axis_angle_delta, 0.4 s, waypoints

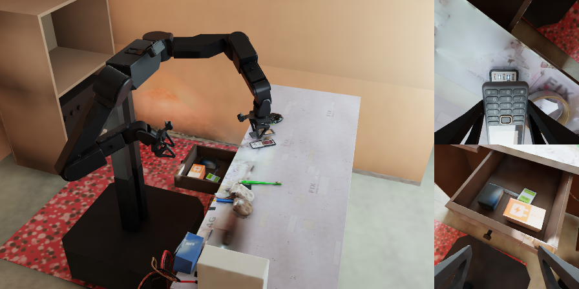R 184 -89 44, 67 33 -66, 44 -90 0, 79. L 503 129 67, -8 -5 -100, -60 80 0, 50. Camera 900 -1533 1167, -28 78 -56, 94 33 0

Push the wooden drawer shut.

right position: 0.0 0.0 -1.9; rotation: -0.81 -0.34 -0.48 0.1; gripper: 3.6
left position: 0.1 0.0 -0.2; rotation: 0.68 0.04 0.73 0.3; gripper: 0.8
